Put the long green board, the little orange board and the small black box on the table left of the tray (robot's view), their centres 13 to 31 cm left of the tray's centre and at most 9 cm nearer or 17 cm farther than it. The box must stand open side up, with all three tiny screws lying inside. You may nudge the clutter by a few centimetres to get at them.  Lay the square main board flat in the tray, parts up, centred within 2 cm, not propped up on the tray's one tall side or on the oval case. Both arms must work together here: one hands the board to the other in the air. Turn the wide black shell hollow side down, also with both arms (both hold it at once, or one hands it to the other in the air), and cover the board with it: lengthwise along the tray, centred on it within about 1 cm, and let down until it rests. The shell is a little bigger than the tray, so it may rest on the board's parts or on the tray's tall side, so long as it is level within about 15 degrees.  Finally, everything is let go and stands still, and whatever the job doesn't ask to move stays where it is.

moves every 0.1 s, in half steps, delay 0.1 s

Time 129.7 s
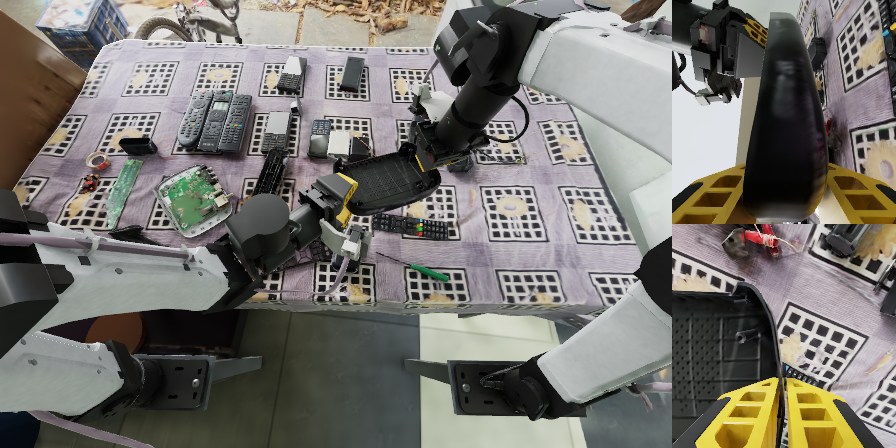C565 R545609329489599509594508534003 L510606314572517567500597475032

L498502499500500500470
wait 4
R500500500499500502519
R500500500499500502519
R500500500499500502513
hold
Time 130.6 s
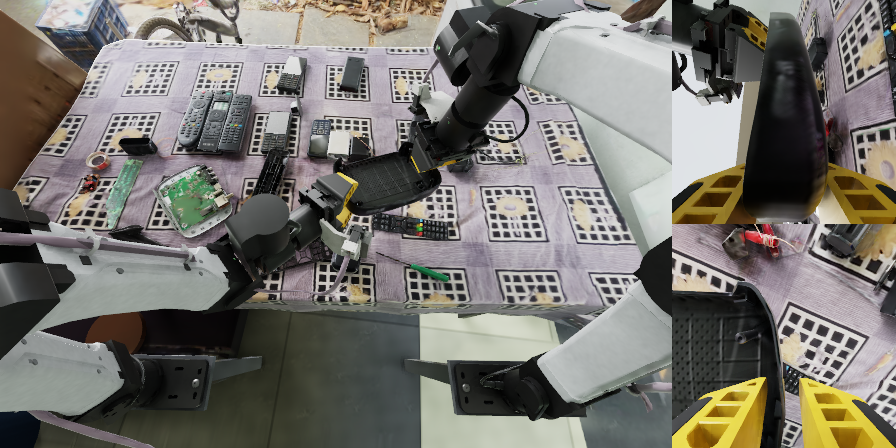C565 R545609329489599509594508534021 L510606314573516567500597476032

hold
hold
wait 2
R506472509
R508444516501502498500
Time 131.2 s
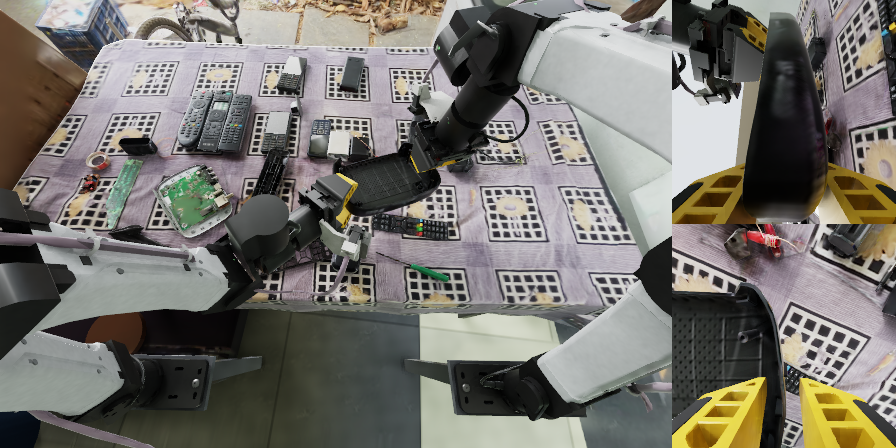C565 R545609328488599507594509534021 L510606314572517567500597475032

R527440530516510499500
R552452537529518502500
R580468530533526500500
R595470517537528498500
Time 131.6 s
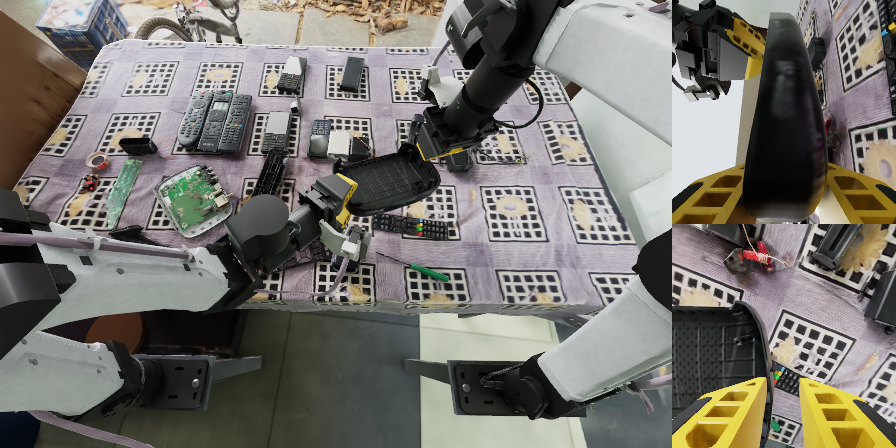C565 R548604332487598513595508530021 L510606314572517567500597475032

R596472512538530496500 L489494504488494489490
R597476508534532495500 L476492509477486480490
R600482507534532495500 L465486514467480470490
R598484509534534495500 L461476516465474464490
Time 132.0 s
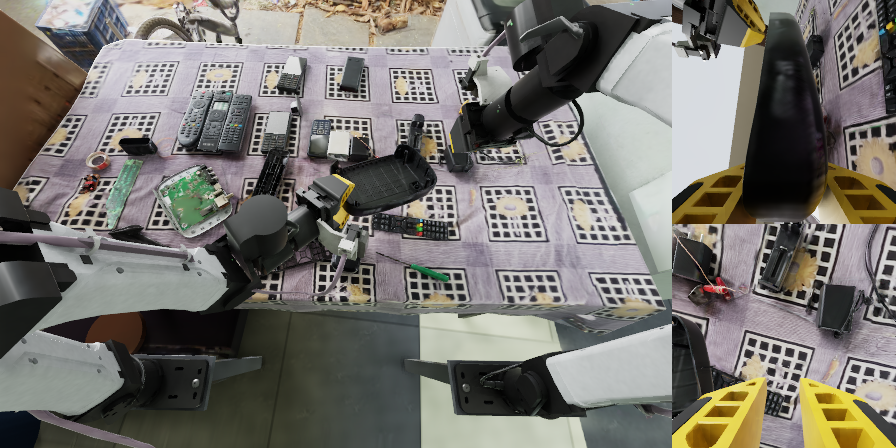C565 R562602336489593535598505518021 L508608314571519567503595469032

R570484500522524494500 L460464517467472458490
R539482494511514496500 L460464517465470456490
R518484496508508496500 L458470519465470456490
R512484497507508498500 L458472519465468456490
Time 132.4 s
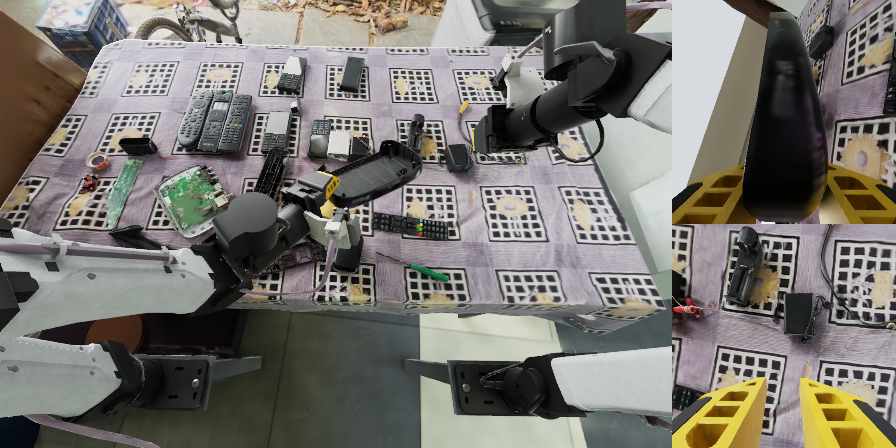C565 R571602337494590544600503509021 L503607316566521572522586455032

R514482495507508498500 L457472518467468455490
R514480495507506498500 L455474516467468455490
R512482497505506496500 L452474517468468453490
R510490500504504498500 L454474515469468452490
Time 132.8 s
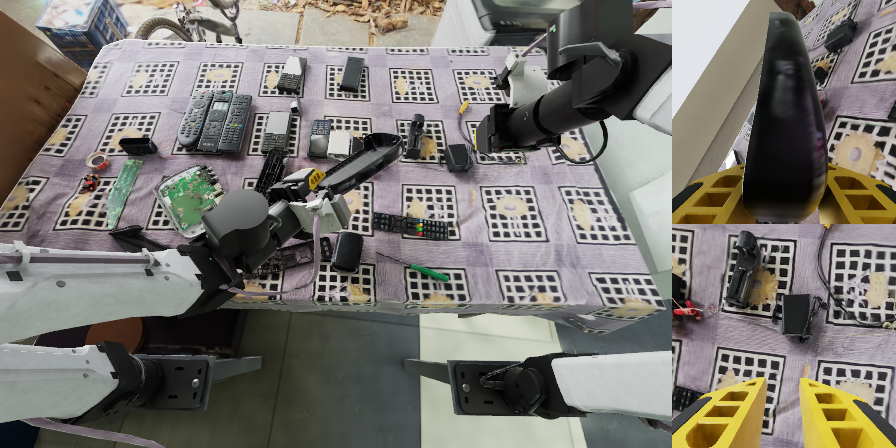C565 R572601337495589546600502507021 L498606318560522577544571445032

R504500501 L454476515472468451490
L455478513472468451490
L453480512472466451490
L453478512473466452490
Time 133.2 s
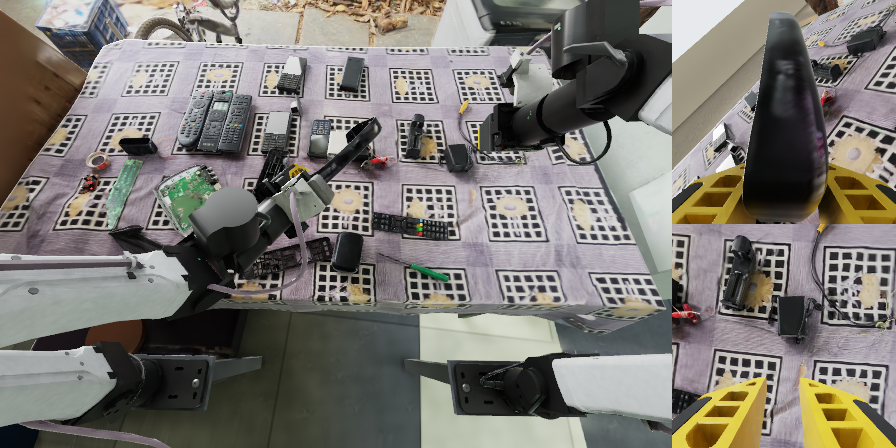C565 R572600337496588547600501506021 L492605320553523581565551443032

L452478511475466451490
L450478513476466449490
L450480510477466450490
L450482510479466449490
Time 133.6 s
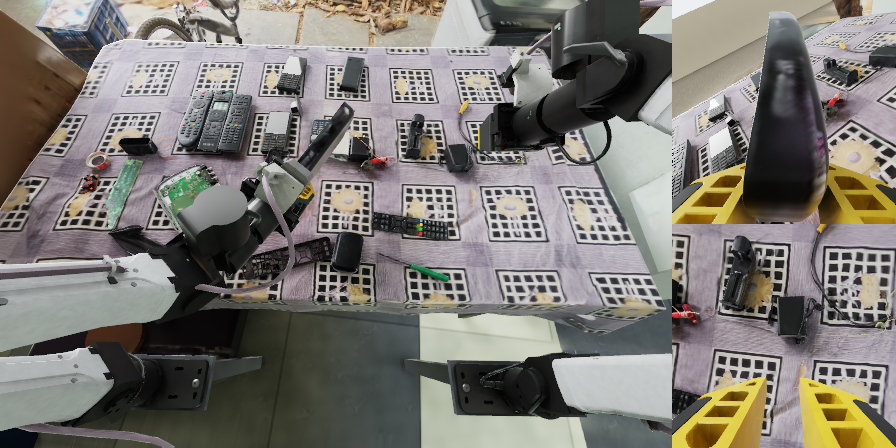C565 R572600337496588547600501506021 L485605321546525585581528449032

L450482507479466449490
L450484507480466450490
L450484507481466448490
L450484507481466448490
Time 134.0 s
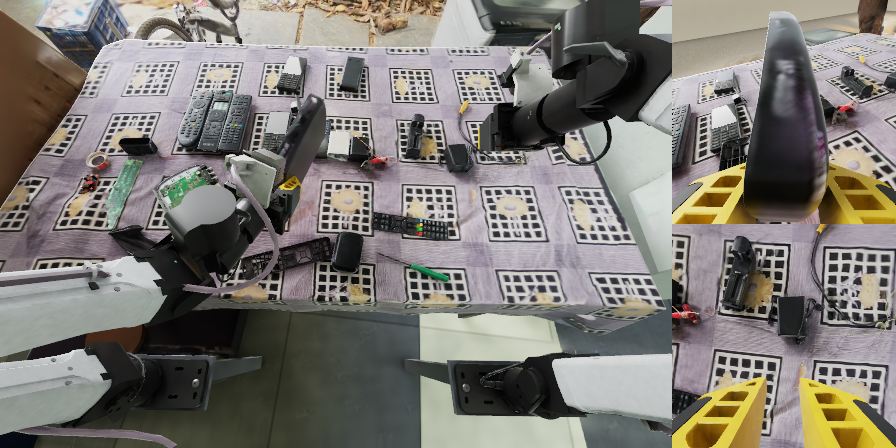C565 R572600337496588547600501506021 L479605322538526589591503460032

L446486505483466450490
L448484503484464448490
L449486501487464448490
L449488501487464448490
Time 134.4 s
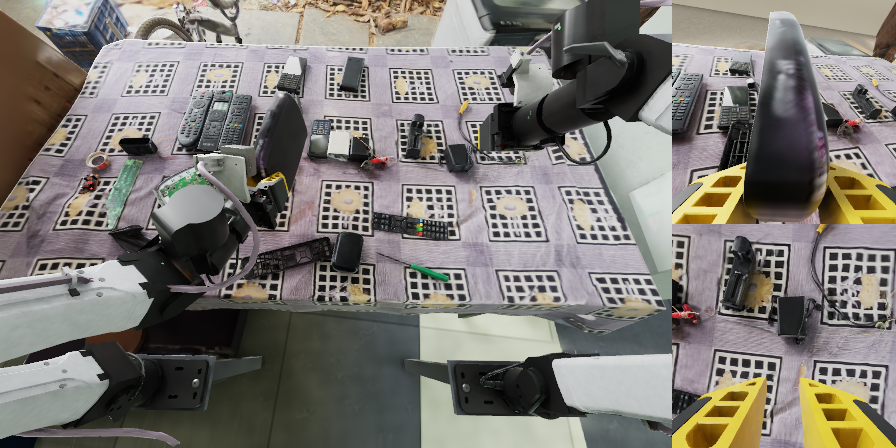C565 R572600337496588547600501506021 L472605322531527591594478475032

L446488502489464449490
L444488501489464449490
L446488499490464447490
L446490499491464448490
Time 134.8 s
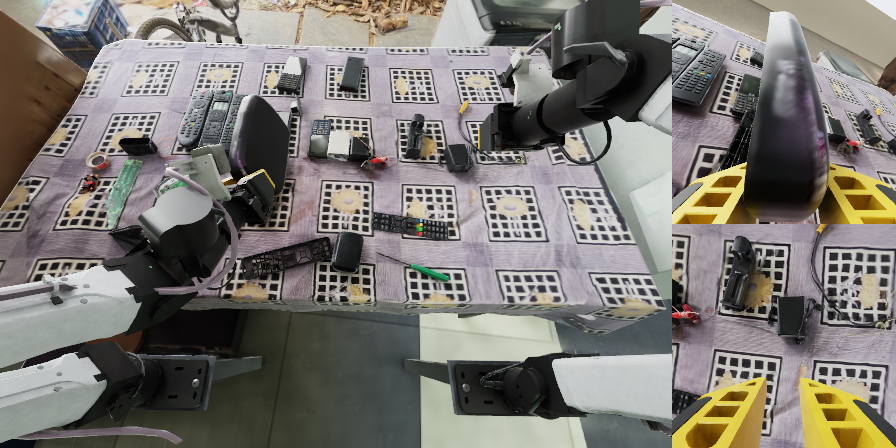C565 R572600337496588547600501506021 L465605322523528593589455492032

L447490497491464448490
L445492496491464448490
L445492496494464448490
L444492495497462448490
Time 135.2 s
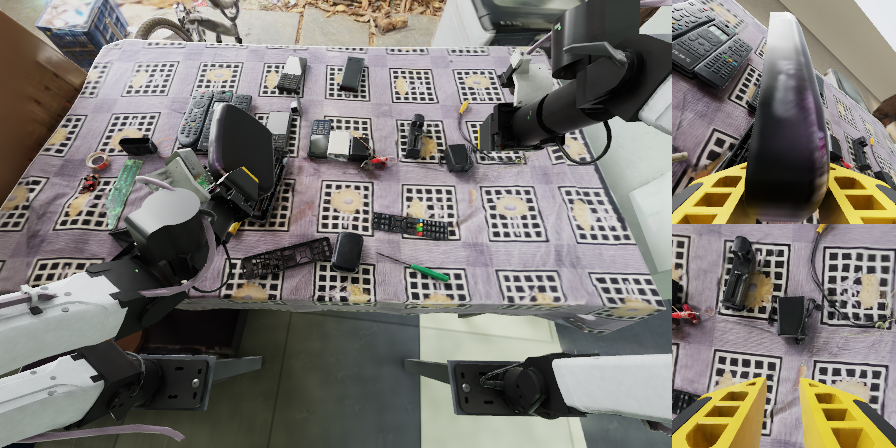C565 R572600337496588547600501506021 L458606322515530594576435509032

L444494495496462449490
L445494493496462449490
L445492493499464449490
L443494492500464450490
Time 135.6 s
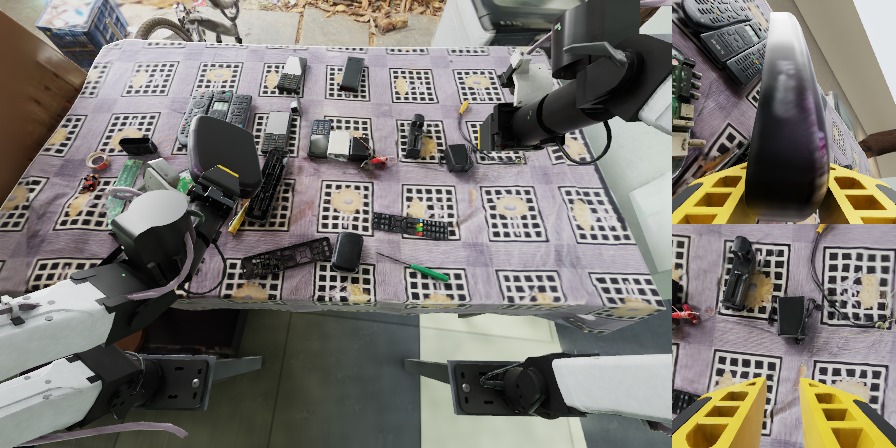C565 R572600337496588547600501506021 L450607321506531595555420523032

L444496491500462450490
L447498490500462450490
L446498492503462450490
L444502491503462450490
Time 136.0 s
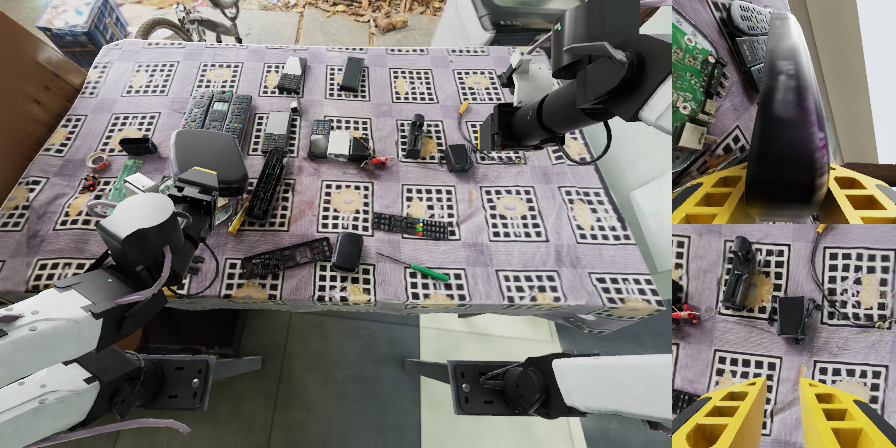C565 R572600337496588547600501506021 L443608320499532595530410531032

L447506490505464454490
L452506491504468458490
L458504493505472466490
L471494496506480475490
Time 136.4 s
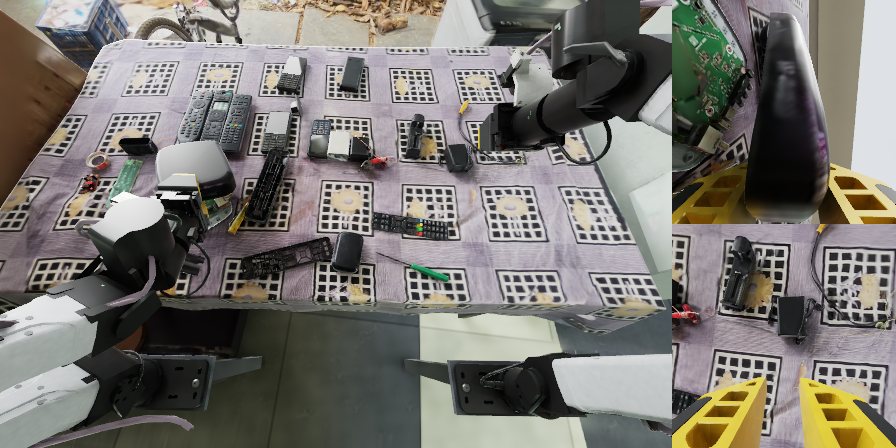C565 R572600337496588547600501506021 L436611318491534594505406535032

L476492495506482479490
L475492496506484482490
L474496495506482482490
L475500494505484484490
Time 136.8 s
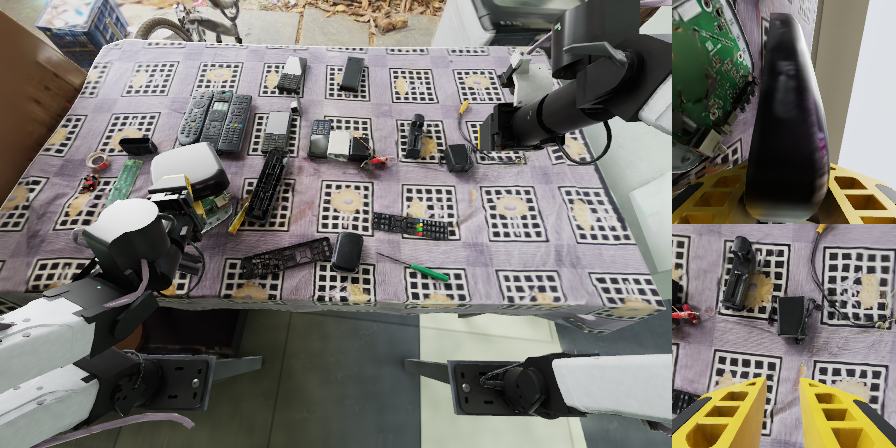C565 R572600337496588547600501506021 L433611318488534593493406534032

L476498495505484484490
L477498498505484484490
L482494497506488489490
L488492499505492494490
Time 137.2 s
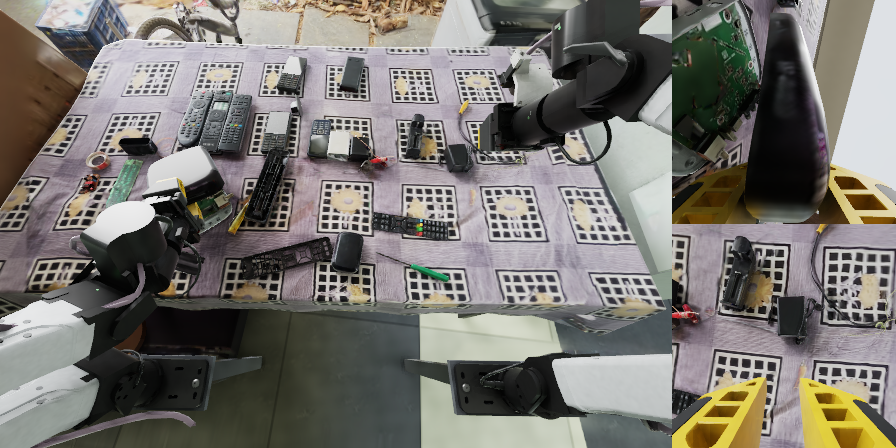C565 R572600337496588547600501506021 L431612317485535593484407532032

L491492498502494497490
L491492498504494498490
L493490500504494498490
L493492500503494500490
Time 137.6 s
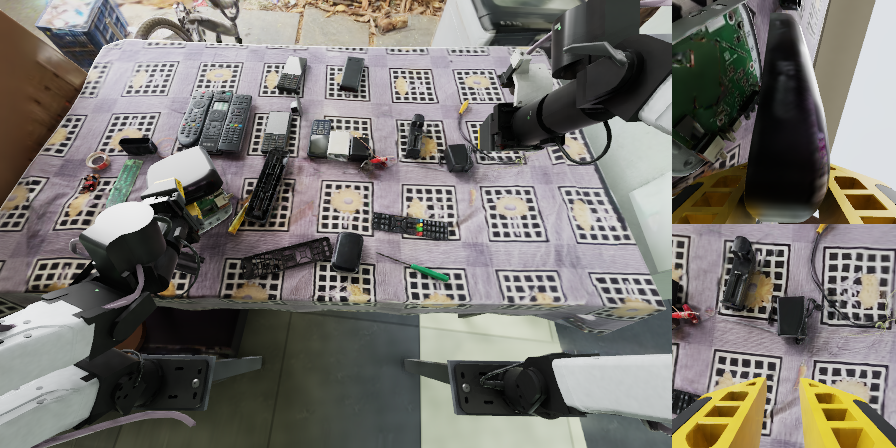C565 R572600337496588547600501506021 L430613317485535592481407532032

L493492500
L493492500
L496494499
hold
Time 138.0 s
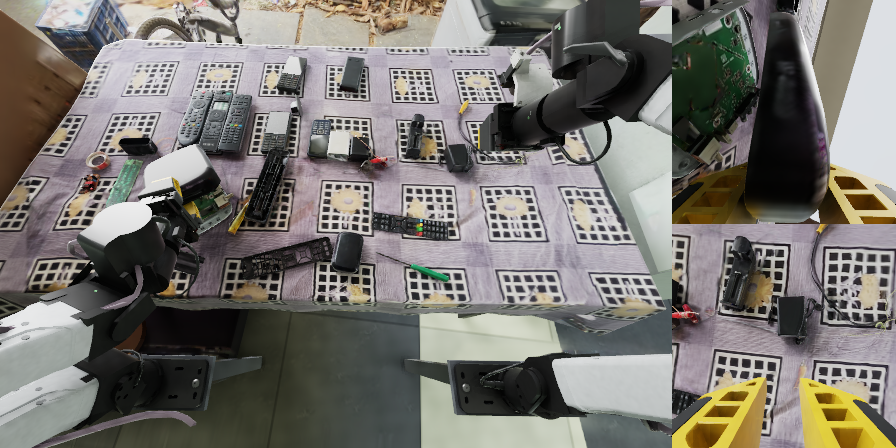C565 R572600337496588547600501506021 L429612317483534593480407530032

hold
hold
hold
hold
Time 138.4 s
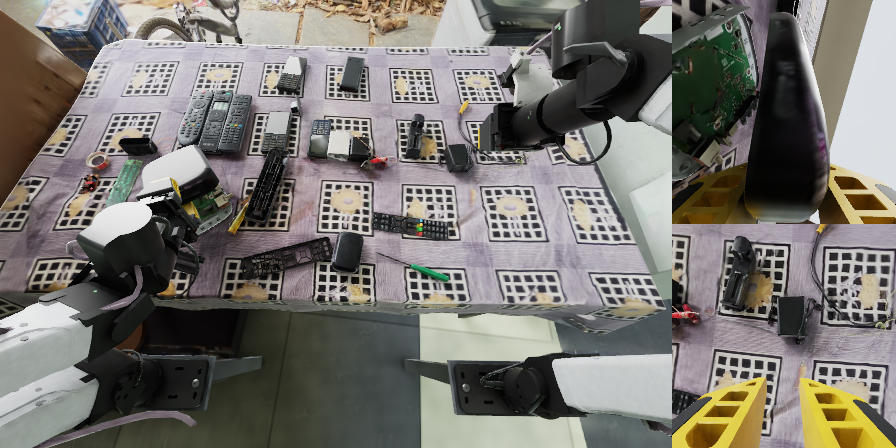C565 R572600337496588547600501506021 L429612317482534592480407530032

hold
L504508501
L506516502500502500490
L504524501
L504532495496504502490
L503534492494504501490
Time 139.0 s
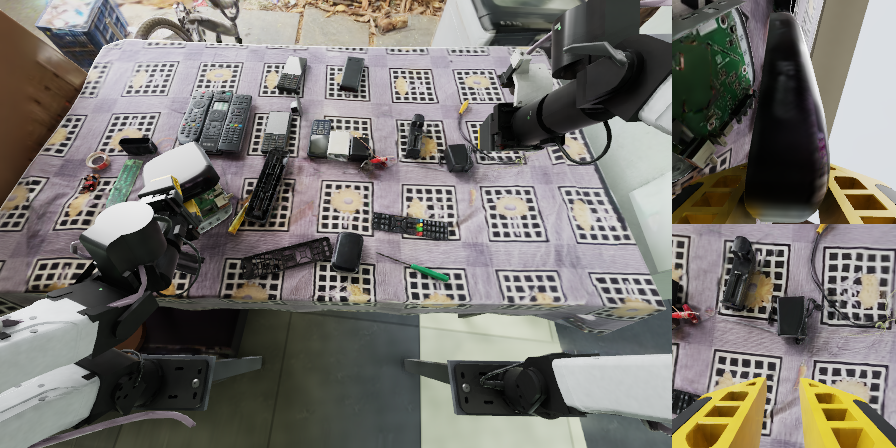C565 R572600337496588547600501506021 L429612318482532593480406528032

L503534492493504502490
L503534492494504501490
L503534492
L503532492493502502490
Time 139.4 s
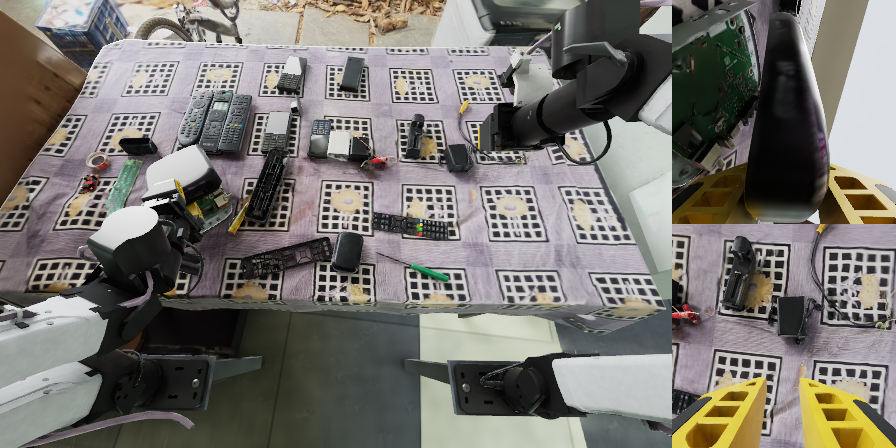C565 R572600337496588547600501506021 L429614318482531593480406528032

L503526492493502502490
L502518494
L504514495
L502514494
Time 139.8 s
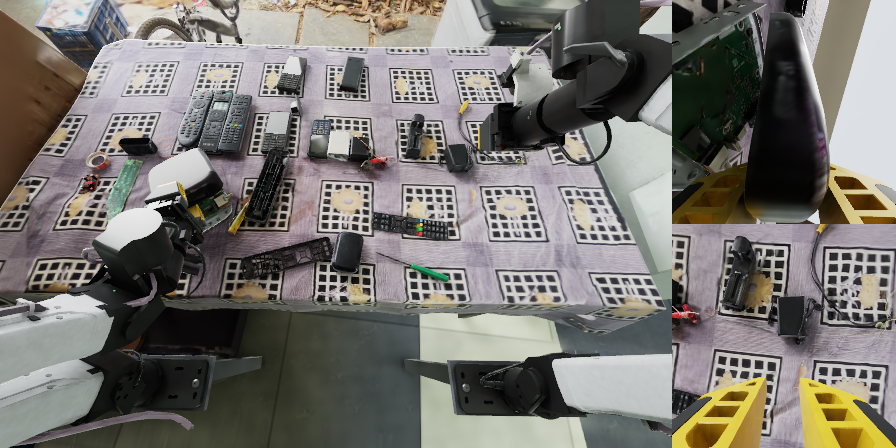C565 R572600337496588547600501506021 L429616318482532593480406529032

L503514492
L502512494
L502508497
L501504498
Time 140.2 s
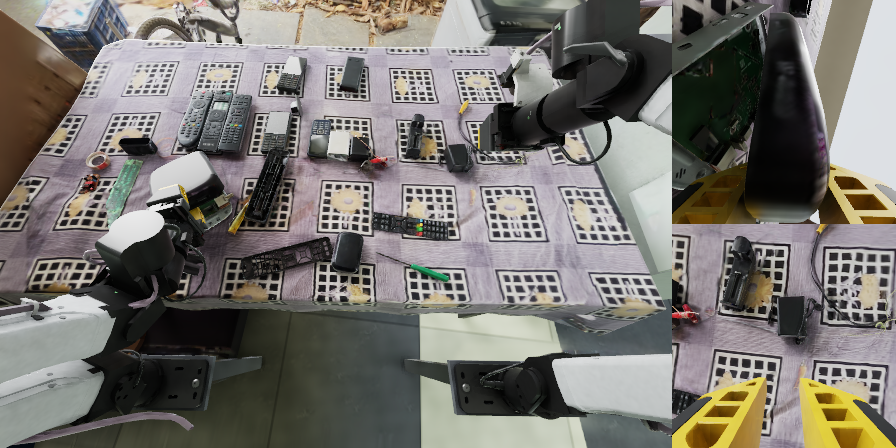C565 R572600337496588547600501506021 L429617317482533593480407530032

hold
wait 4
L504504501
L506508502
L506508502
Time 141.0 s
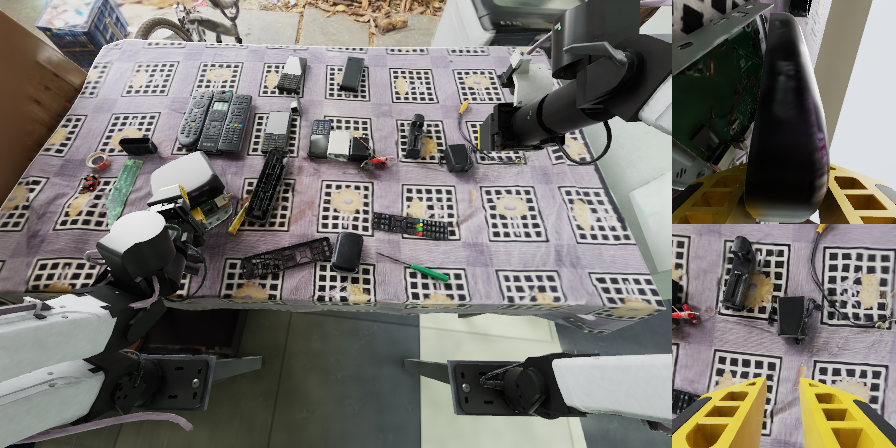C565 R572600337496588547600501506021 L430618317482533593481407530032

L502506501
L500504500
L500504500
L500504500
L500504500
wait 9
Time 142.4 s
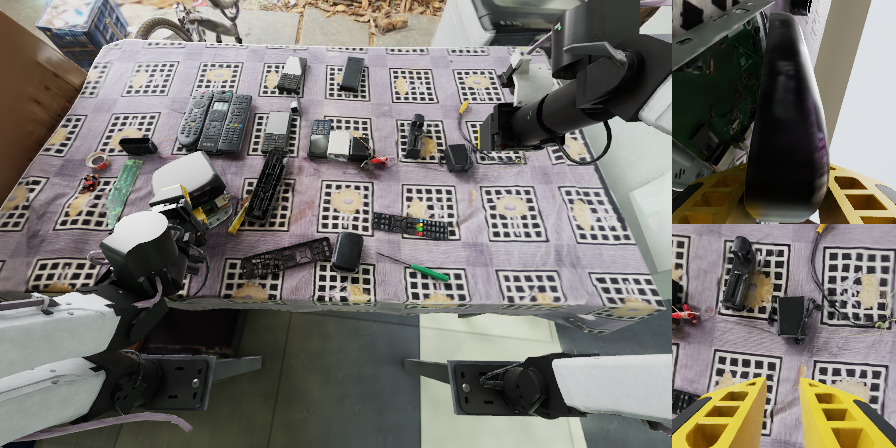C565 R572600337496588547600501506021 L430618317482533593481406530032

hold
L502496501
L502496501
L502500501501502498528
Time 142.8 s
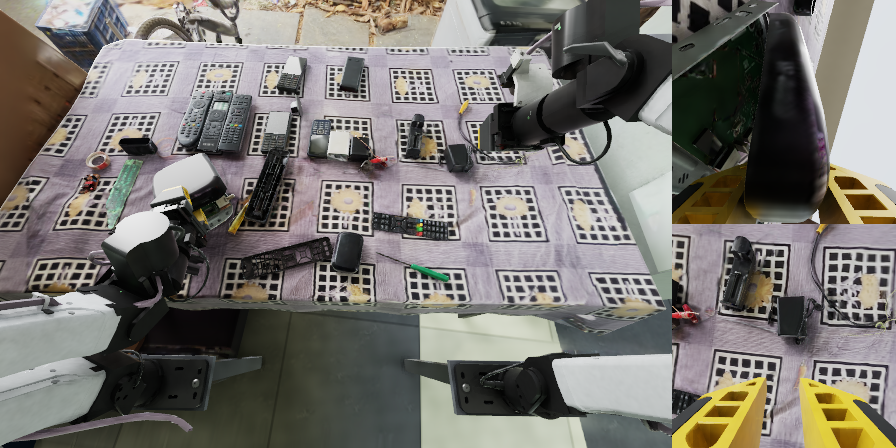C565 R572600337496588547600501506021 L430619317482534592481407531032

L500506503498500496528
L502512501496500495522
L499510502
L495508504498498496500
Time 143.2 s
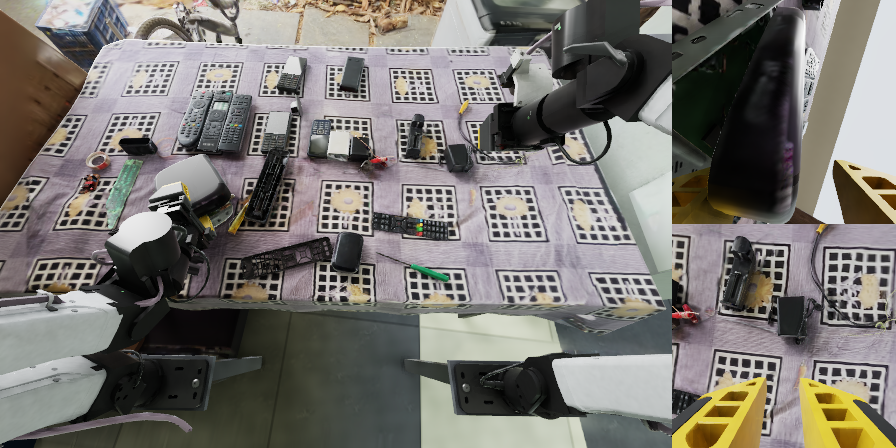C565 R572600337496588547600501506021 L431621317485537592480408534058

L495506504498498496500
L495504504499498494500
L495508504498498496500
L495510504496496495500
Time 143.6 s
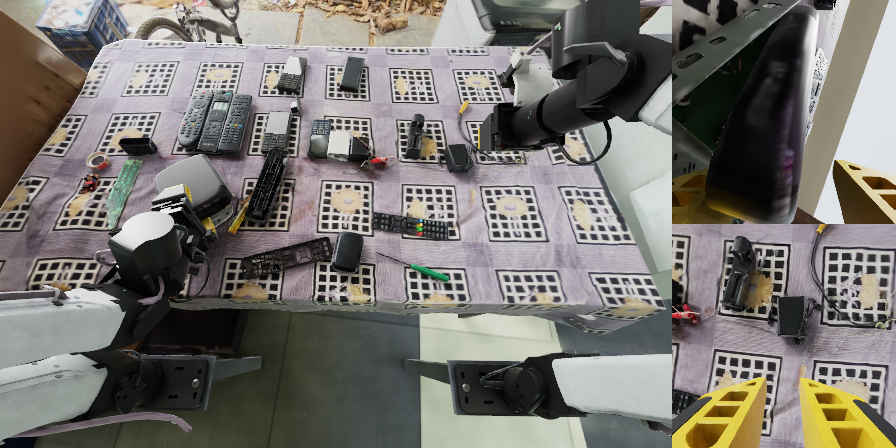C565 R572600337496588547600501506021 L431623317486539591478409536058

L494508505498496496500
L497504500497498498500
L500500497493500500500
L503496492490500503500
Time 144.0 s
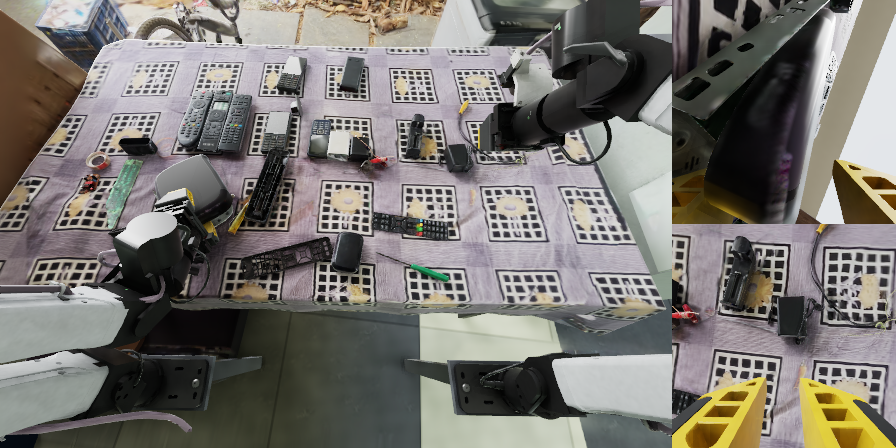C565 R572600337496588547600501506021 L431627316486544589477412541058

L506492489491502506500
L506488489492502507500
L507484490494502508500
L509480492498504506500
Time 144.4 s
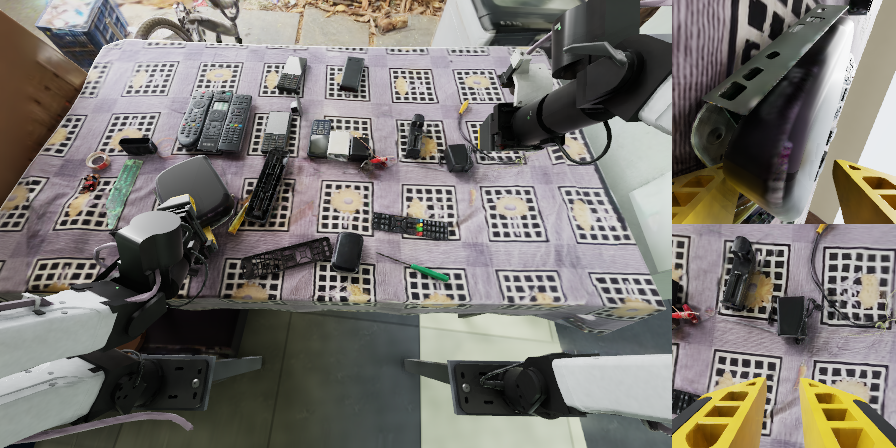C565 R572600337496588547600501506021 L431629312486553584480416550058

L509476494502504504500
L509472494506506502500
L510470493510508500500
L510458490509514504500
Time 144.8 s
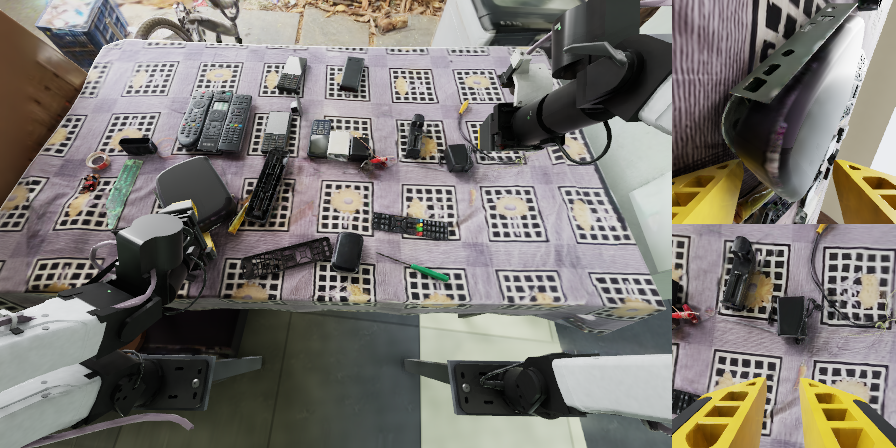C565 R572600337496588547600501506021 L432628310488556582483418554058

L507456480507520510500
L505434484502522514500
L501418488498524516500
L498394506493516510500
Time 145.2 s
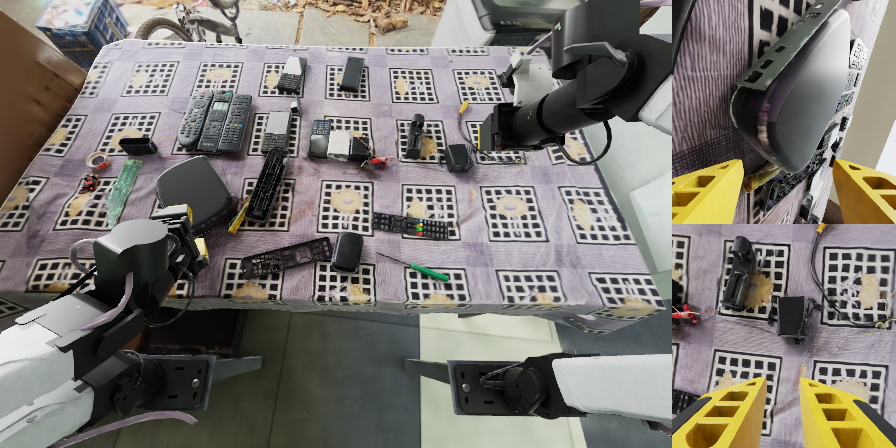C565 R572600337496588547600501506021 L432625304493560580491420559058

L496372522493508502500
L499404522
L503438520508504499500
L502472511506504502500
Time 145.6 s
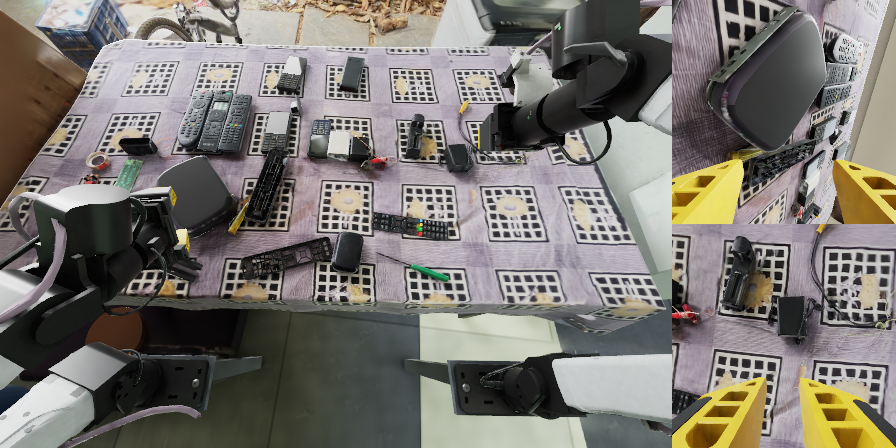C565 R572600337496588547600501506021 L432611305495566575494425566058

L498478509505502504500
L496478509506500502500
L496476509508500503500
L497478508506500502500
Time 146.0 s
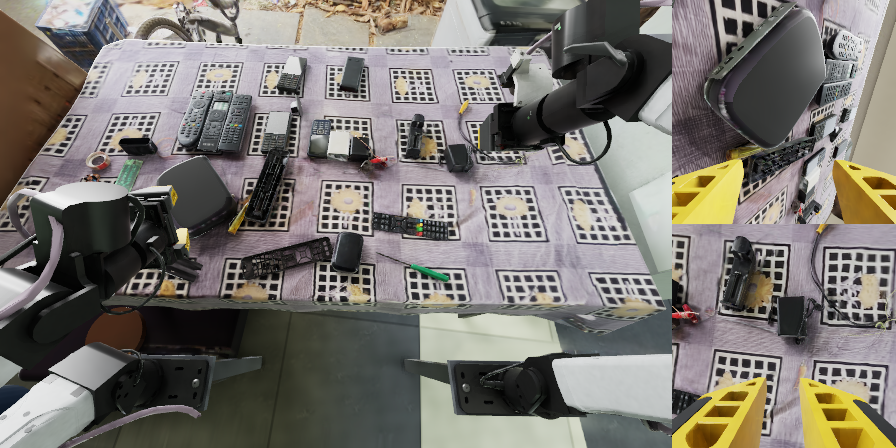C565 R572600337496588547600501506021 L432611305496566575495425566058

L498482506
L498488503
L497494500
L497498500
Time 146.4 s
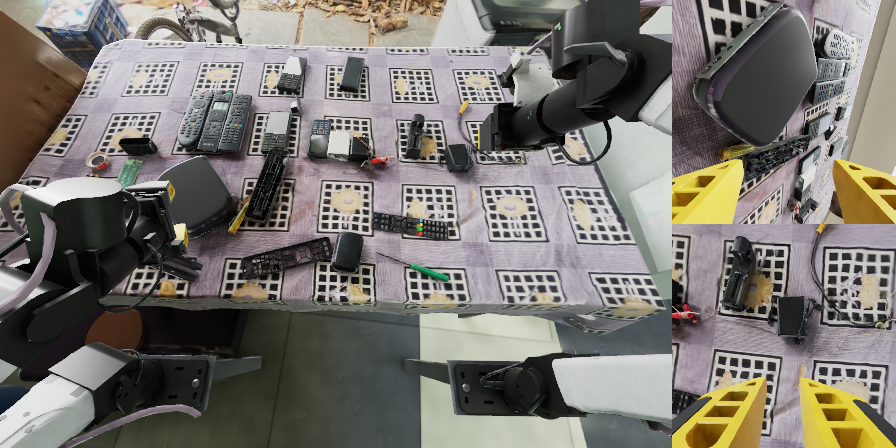C565 R572600337496588547600501506021 L432609306496564576496424564058

hold
hold
hold
hold
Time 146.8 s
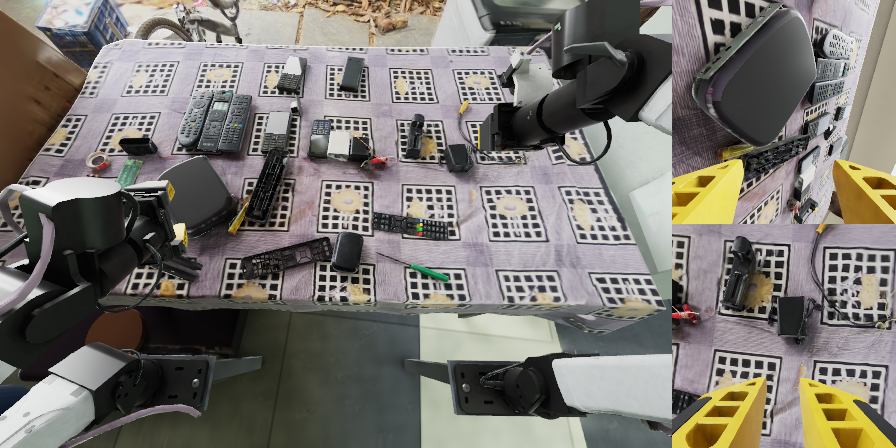C565 R572600337496588547600501506021 L432608306496564576495423564058

hold
hold
hold
hold
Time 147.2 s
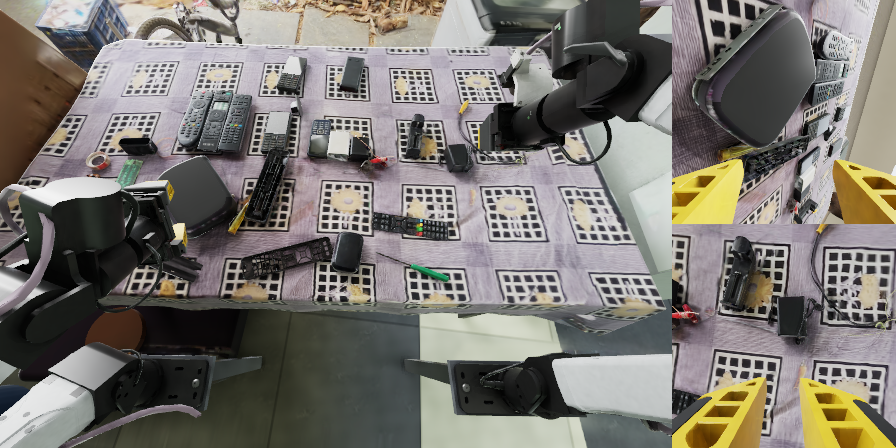C565 R572600337496588547600501506021 L432608306495564577495423564058

hold
hold
hold
hold
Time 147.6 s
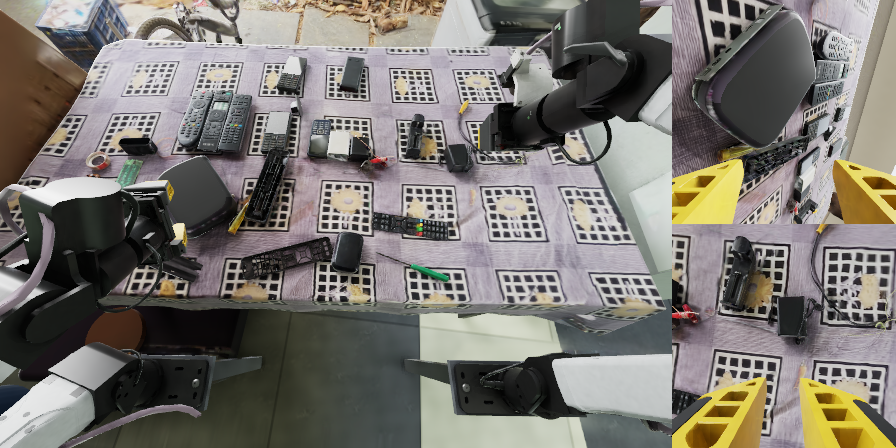C565 R572600337496588547600501506021 L432608306495564577495423564058

done
